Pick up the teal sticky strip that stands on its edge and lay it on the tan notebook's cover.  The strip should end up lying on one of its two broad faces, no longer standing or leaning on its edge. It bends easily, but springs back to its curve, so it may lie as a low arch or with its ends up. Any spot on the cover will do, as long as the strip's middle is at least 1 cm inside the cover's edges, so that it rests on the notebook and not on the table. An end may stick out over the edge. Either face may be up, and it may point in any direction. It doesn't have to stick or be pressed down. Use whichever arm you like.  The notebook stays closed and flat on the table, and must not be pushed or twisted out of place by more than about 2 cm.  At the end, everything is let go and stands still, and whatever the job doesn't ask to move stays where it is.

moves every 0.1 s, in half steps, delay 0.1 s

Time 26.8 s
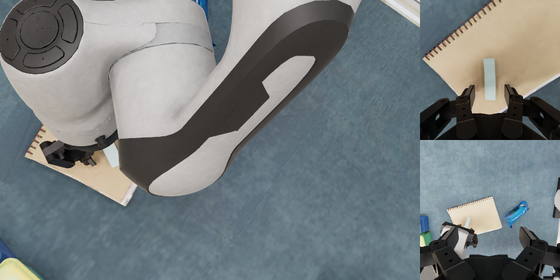C573 R466615346499600497568503573085e546534436 L470686304499600500588501547049e558547319

L511376501500500497531
L515352503501500494522
L520338502501498494512
L523380502
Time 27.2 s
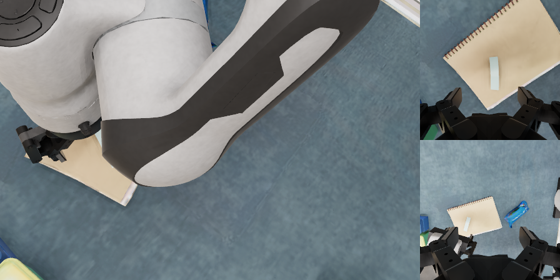C573 R466615346499600497568503573085e546534436 L468671304498600500589502546084e564542320

L524426504
L525470505501496494500
L525494505501496494500
L525502505501496494500
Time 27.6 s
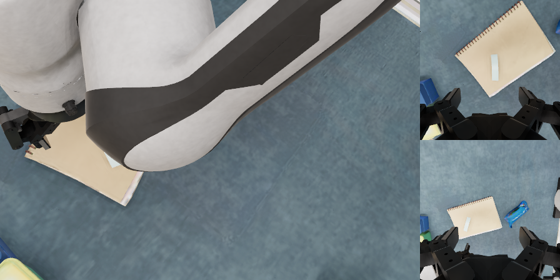C573 R466615346499600497568503573085e546534436 L468659304497600500589503546085e571537320

L524500506501496494500
L519498505501496494500
L514494504
L508492504
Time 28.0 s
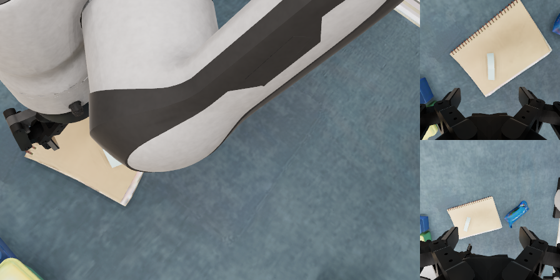C573 R466615346499600497568503573085e546534436 L470660304500600500588500547085e571537320

L505492503
L504494502
L503496503
hold
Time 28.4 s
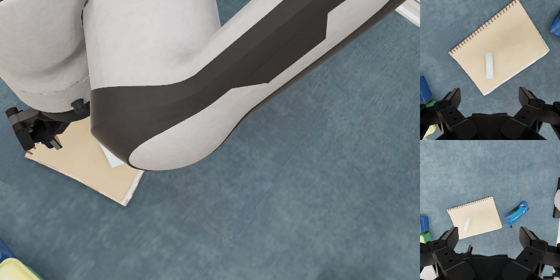C573 R466615346499600497568503573085e546534436 L470659304500600500588500547085e572537320

hold
hold
hold
hold
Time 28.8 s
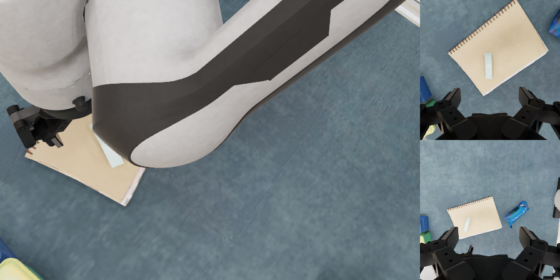C573 R466615346499600497568503573085e546534436 L471659305500600500588500547085e572536320

hold
hold
hold
hold
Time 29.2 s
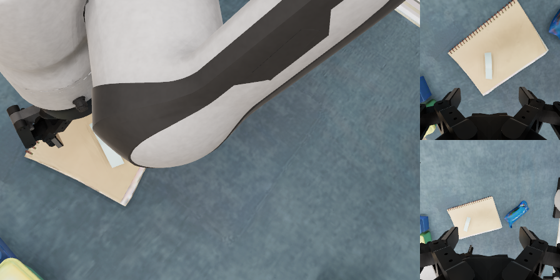C573 R466615346499600497568503573085e546534436 L471659305500600500588500547085e572536320

hold
hold
hold
hold
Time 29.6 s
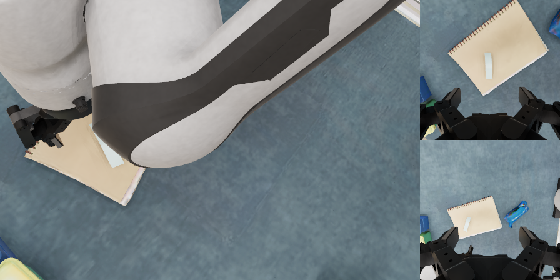C573 R466615346499600497568503573085e546534436 L471659305500600500588500547085e572536320

hold
hold
hold
hold
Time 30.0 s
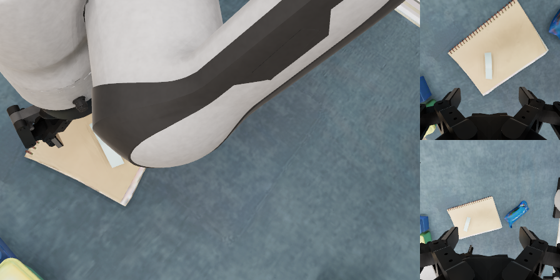C573 R466615346499600497568503573085e546534436 L471659305500600500588500547085e572536320

done
